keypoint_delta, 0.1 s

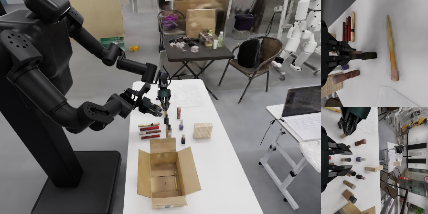R -7 715 806, 84 54 0, 0 0 -100, 30. L 32 792 934, 10 83 -55, 98 0 18, 12. Camera 860, 0 64 77, 100 0 0

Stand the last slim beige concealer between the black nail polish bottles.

R500500500500500505500500496 L499503498488500497512500502
